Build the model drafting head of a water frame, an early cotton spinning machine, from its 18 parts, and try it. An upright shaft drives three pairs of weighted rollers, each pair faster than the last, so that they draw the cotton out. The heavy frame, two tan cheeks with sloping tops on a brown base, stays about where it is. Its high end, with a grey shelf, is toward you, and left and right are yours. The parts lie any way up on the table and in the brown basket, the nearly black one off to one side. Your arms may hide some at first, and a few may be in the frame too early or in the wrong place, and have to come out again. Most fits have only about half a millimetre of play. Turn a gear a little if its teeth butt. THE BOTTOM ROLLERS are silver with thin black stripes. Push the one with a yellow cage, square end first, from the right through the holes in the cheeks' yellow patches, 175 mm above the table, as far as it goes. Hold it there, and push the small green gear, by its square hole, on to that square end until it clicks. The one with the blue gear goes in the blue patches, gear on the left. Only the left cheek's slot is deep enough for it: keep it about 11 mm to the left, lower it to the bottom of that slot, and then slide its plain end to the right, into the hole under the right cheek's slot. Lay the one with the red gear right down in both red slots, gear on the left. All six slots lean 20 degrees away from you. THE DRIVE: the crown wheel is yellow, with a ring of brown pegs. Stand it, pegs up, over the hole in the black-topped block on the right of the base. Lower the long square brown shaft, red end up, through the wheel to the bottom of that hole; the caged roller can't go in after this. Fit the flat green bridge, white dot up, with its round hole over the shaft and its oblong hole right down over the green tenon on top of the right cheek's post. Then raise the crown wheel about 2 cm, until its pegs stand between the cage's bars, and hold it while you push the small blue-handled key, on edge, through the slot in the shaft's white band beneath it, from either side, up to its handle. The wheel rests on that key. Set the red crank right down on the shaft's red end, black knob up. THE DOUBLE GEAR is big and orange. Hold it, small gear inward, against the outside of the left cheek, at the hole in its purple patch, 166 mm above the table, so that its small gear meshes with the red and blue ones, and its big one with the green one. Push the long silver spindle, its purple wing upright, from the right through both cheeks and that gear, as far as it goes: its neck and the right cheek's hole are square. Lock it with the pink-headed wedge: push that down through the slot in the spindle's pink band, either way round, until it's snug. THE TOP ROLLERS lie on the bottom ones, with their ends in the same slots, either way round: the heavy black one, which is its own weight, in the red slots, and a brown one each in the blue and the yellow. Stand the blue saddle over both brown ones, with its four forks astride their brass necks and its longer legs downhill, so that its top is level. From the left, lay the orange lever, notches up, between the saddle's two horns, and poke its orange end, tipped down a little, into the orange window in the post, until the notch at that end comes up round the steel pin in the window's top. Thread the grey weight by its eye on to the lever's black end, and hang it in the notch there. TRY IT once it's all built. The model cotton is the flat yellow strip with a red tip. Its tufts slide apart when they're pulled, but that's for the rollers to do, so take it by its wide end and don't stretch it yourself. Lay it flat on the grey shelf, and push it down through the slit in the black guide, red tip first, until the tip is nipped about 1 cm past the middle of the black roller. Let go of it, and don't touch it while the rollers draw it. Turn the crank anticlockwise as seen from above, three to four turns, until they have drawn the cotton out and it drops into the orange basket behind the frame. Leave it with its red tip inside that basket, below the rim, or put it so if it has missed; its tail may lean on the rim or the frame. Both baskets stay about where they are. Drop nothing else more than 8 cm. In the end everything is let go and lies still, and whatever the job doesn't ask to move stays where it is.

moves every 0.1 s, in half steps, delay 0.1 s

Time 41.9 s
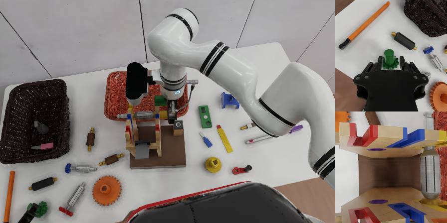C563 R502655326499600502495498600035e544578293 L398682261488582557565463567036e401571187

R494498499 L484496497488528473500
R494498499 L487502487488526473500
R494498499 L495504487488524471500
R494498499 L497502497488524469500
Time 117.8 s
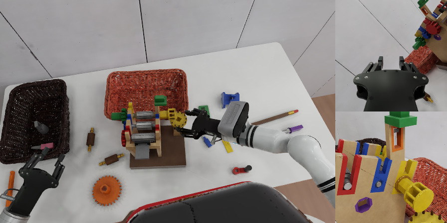C563 R511662325423548542547500588058e599619242 L430636292540490591568570478034e429613190

R514494493e519490496
R512494492
R512494492
R508496492
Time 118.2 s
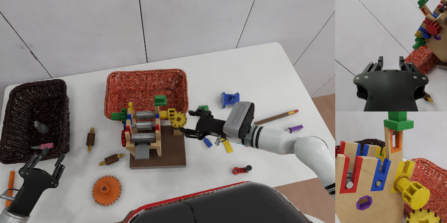C563 R514661324423548542548500588058e601618241 L430636292540490591568570478034e429613190

R505498497
hold
hold
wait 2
R528506502498494489470
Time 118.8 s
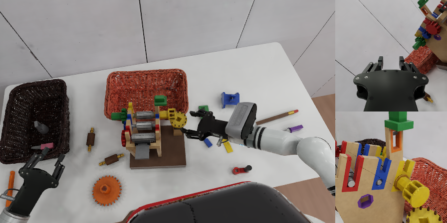C563 R514660323423548542548500588058e603616242 L430636292540490591568570478034e429613190

R558516507498488481470
R563516512500488480479
R561522509498486479495
R565522510499484477500
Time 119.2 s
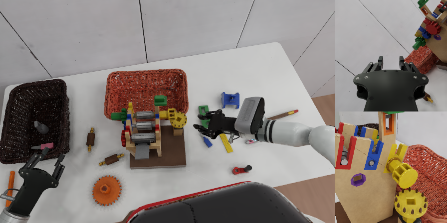C563 R525664324426558534539496592029e609612247 L430636292540490591568570478034e429613190

R561518511498488479500
R557518509498486479500
R563522510497484477500
R557516513498488479500
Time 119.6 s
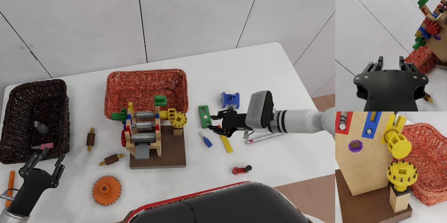C563 R538668326433570526529492595029e613606255 L430636292540490591568570478034e429613190

R555516512498488479500
R563522510499484475500e504478538
R551518509498488481500
R549516511498488481500
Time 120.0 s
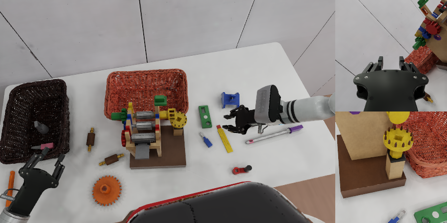C563 R549672328442579520518489598029e615601262 L430636292540490591568570478034e429613190

R561520511497482475500
R547516510498488479500
R546514512498488479500
R559522509498482473500
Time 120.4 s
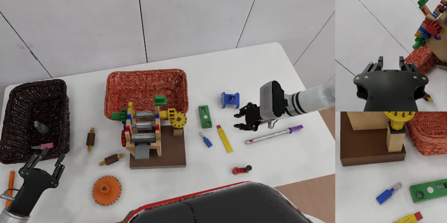C563 R558675330452587513507489599029e614597269 L430636292540490591568570478034e429613190

R570524516497480469500
R564522518499480469500
R559520519499480469500
R555518518498480471500
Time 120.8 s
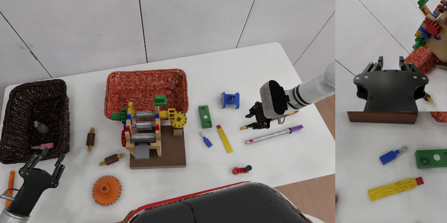C563 R572680333471596506490491599029e612592277 L430636292540490591568570478034e429613190

R532510513498488481500
R526510510500490484500
R527514508498488483500
R529512508498488483500
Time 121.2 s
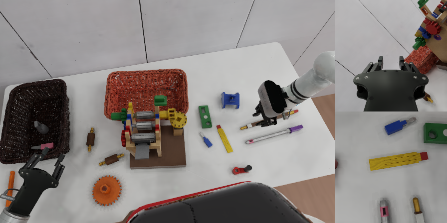C563 R580683335484599503480494598029e608590282 L430636292540490591568570478034e429613190

R515506507499492487500
R513508505498494489500
R514510503498492489500
R513508505498492489500
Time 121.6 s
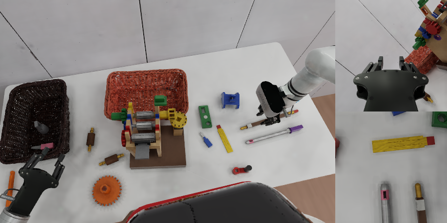C563 R583684336491600502475496597029e604589285 L430636292540490591568570478034e429613190

R511508505498492489500
R511508505498494489500
R510508502500494490500
R506504501499496494500
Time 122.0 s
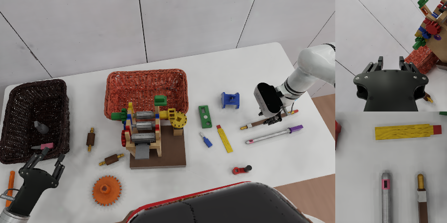C563 R586685338499600501470499595029e601589288 L430636292540490591568570478034e429613190

hold
hold
R498504498
R498504498
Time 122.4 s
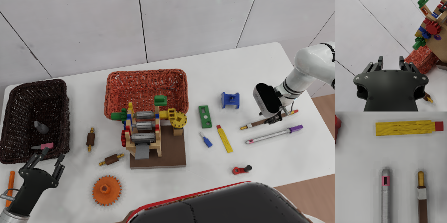C563 R586685338500600501470499595029e600589288 L430636292540490591568570478034e429613190

hold
hold
hold
R500516500
R500530500
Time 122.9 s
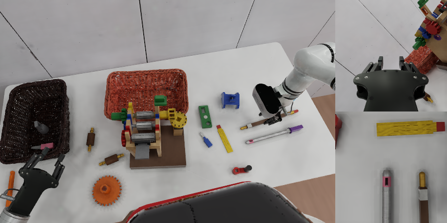C563 R586686338500600501469499595029e599589288 L430636292540490591568570478034e429613190

R500534500
R498526502
R498520502
R498516502
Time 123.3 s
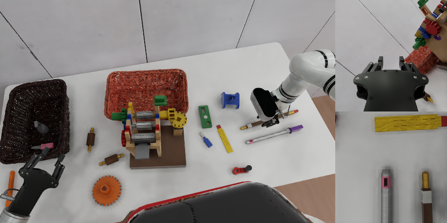C563 R586692338500600501469499595029e597591289 L430636292540490591568570478034e429613190

R500516500
R498516500
R498516500
R498512500
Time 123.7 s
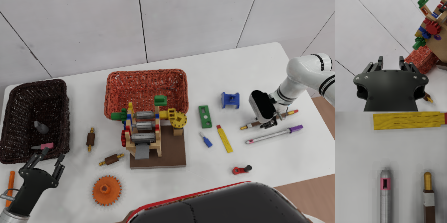C563 R586695338500600501469500595029e595592289 L430636292540490591568570478034e429613190

R500506500500498500471
R500502500500498500471
R500500502500500500483
R500500502500500500489
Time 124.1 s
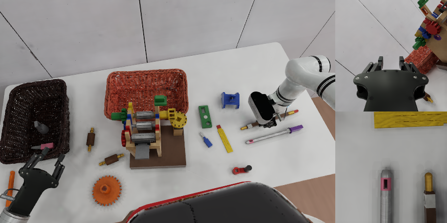C563 R586696338500600501469500595012e594593289 L430636292540490591568570478034e429613190

R498500500500500500489
R498500500500500500489
hold
hold
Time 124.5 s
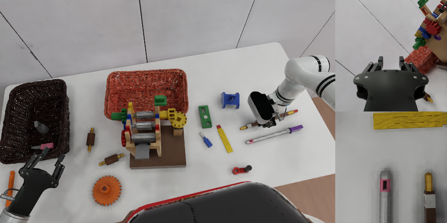C563 R585696338500600501468500595012e594592289 L430636292540490591568570478034e430612188

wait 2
R500472500 L516488501486498491494
R498442500 L532476505471498483494
R486434491502494509490 L533478499472498488500
R472440477503488515490 L523488499475496492500
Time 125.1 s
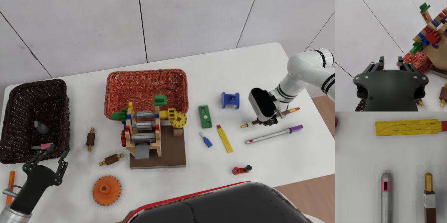C563 R583687337498600501467498594012e599590288 L435632293539499592575559469029e431609181

R468446468501488515490 L522492501477496493500
R483466482500492508490 L513494499486498497500
R477466483502492511490 L515496499487498495500
R465456474503488515490 L520494502480498489500
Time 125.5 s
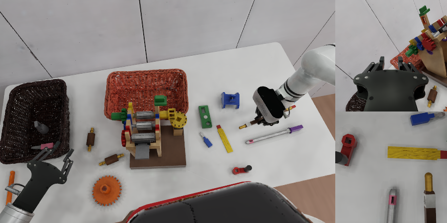C563 R577679332489599501460495591012e607588284 L438630294537509592578550463029e431603174

R455448470502486517490 L526488504477498491500
R480468479500492510490 L514494501486498497500
R476468480502490511490 L516496500486500497500
R465458474501488515490 L520496502481498492500
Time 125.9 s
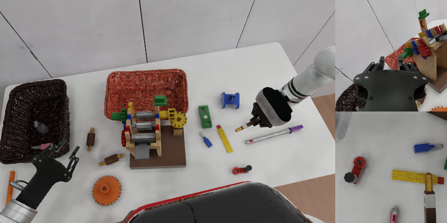C563 R570672328480598501454490588012e612587281 L442628294537517591581541459029e427597171

R454448469502484517490 L526490504479498491500
R475466482502490511490 L516496501487498495500
R474466480502490511490 L518496504486500497500
R465458474501488515490 L523494505481498492500
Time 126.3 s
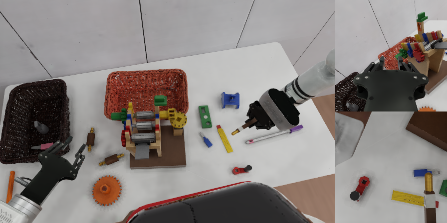C563 R563664323470596500447484583012e615585278 L447627295537527589585529456029e419588171

R454448469502486517490 L529490506479500493500
R474468480502492511490 L518494504486500497500
R472466479502490511490e504506493 L510500508488502497500
R465458474501486515490e501506494 L512506513481498492500
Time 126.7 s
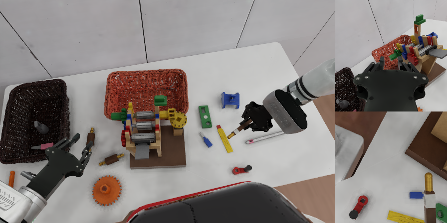C563 R556655318462592498442478578012e617585277 L451626296538535586587518454029e409578177

R450450466500484518490 L513504517479498491500
R470468477500490510490 L508500512488502497500
R470466479502490511490 L504500517488500497500
R462456475503488515490 L509504523481498492500
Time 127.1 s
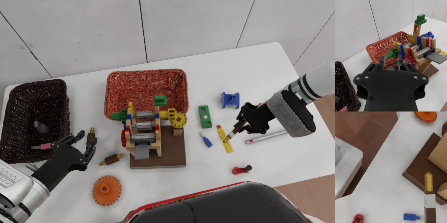C563 R548648313454588495438472573012e617585276 L453628299539543581589507454029e400569188

R454448469502484519490 L512500529481500492500
R474468480502490511490 L507498522489500495500
R472466479502490511490 L513494523489500495500
R461454473503488515490 L523492526481498492500
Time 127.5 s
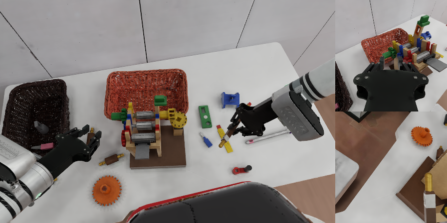C563 R541640308446583491435465567012e618585276 L455629303541550576589495455029e395559202

R452446469502484517490 L528484533481498492500
R470466479502490511490 L519484525490500498500
R468466479502488511490 L528484521491500496500
R459456473501486515490 L541486517484498490500
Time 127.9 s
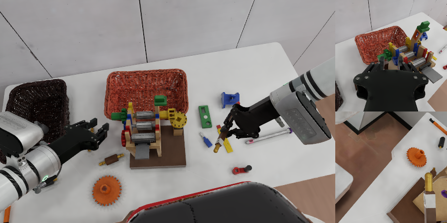C563 R534632303439579487433458561012e617585277 L460627307542557571590485459029e395549216

R450446468502484519490 L553478522482500490500
R468464479501490513490 L535480518489502495500
R488486491501496504490 L544478514489500494500
R498496500 L561484503480496489500
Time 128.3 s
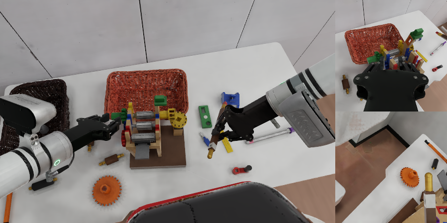C563 R527625299434573483433452557012e616585278 L468625310545562564589474463029e400540228

L565478504482500490500
L568478499484500490500
L570486489478498487500
L569490483480500487500
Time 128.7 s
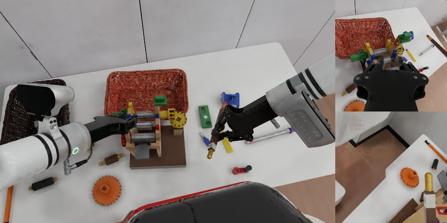C563 R527625299434573483433452556012e615585278 L480623308549568555587461471029e407532238

L572492491480500487500
L575500496474498486500
L560498499482500490500
L556504506476496487500
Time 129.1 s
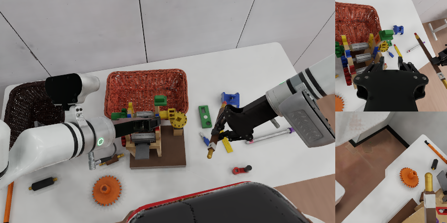C563 R527625299434573483433452556012e615585278 L492622307554570547584451477029e414528246

L562508516471494483500
L555506512474496486500
L557508513472498486500
L564512516467494482500e482606543
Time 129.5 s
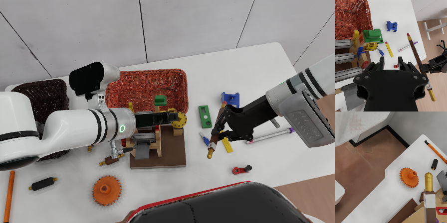C563 R527625299434573483433452556012e615585278 L504622312558571539581443484029e419533255

L554524504463490482500e497590540
L554530504472496488500
L564522514476496487500
L565520512478496487500
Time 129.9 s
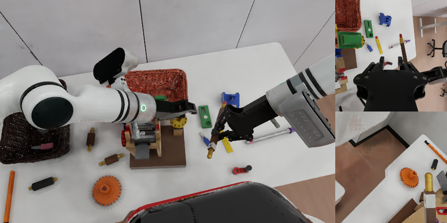C563 R527625299434573483433452556012e615585278 L515625315565571528574432502029e419547262

L542516503485498493500
L536512504489500494500
L534512505489498494500
L534512505489498494500
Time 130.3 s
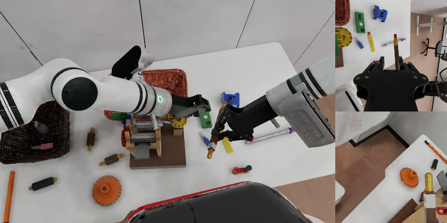C563 R527625299434573483433452556012e615585278 L523628317568570523570429510029e425554267

L528512502491500494500
L524508503493500494500
L518510500493498496500
L516508501495498497500
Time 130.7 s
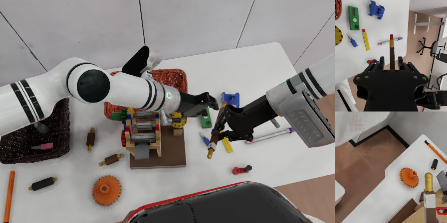C563 R527625299434573483433452556012e615585278 L527630318570568520567427514029e428559270

L516506501495500497500
L516506501
L515506499494500499500
L511504498
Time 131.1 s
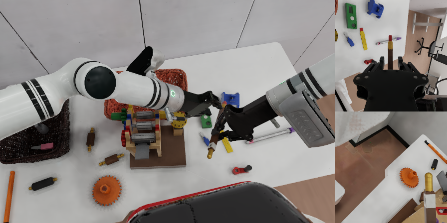C563 R527625299434573483433452556012e615585278 L530631319571568518566427517029e430561271

L507500497
L503500497
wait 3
L512512501
L520522502
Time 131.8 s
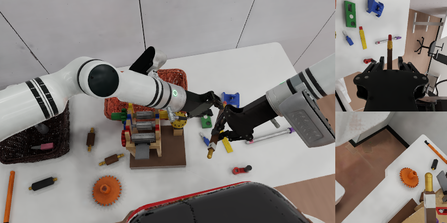C563 R527625299434573483433452556012e615585278 L531631319571568518566427517029e432562272

L522524503500502498500
L512514501
L510512502
L509512504
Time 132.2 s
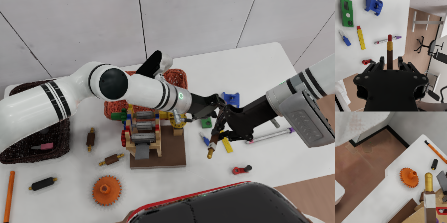C563 R527625299434573483433452556012e615585278 L534635319572567517565426517029e434565272

L512514503
L508510502
L508510502
L509510504
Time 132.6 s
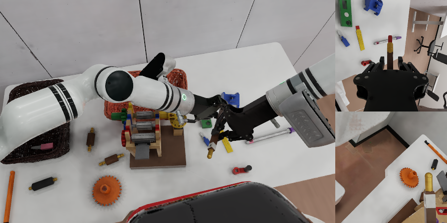C563 R527625299434573483433452556012e615585278 L536636320572567517565426517029e436566273

L512512503
L506508501500500500472
L502504500500500500472
L500502502500500500483
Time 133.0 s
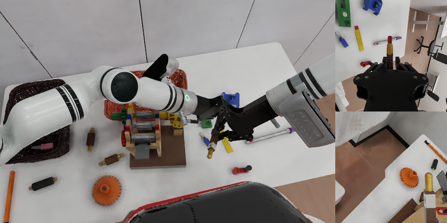C563 R527625299434573483433452556012e615585278 L537638320572567517565426517012e437567273

L500500502500500500489
L500500502500498500489
L500500502500498500489
hold
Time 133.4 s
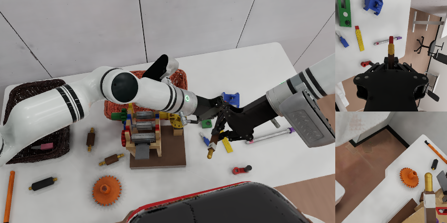C563 R527625299434573483432452556012e615585278 L538638320572567517565426517012e438567273

hold
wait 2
R500500500500500500514
R500500498500500500512
R514484501500500500510
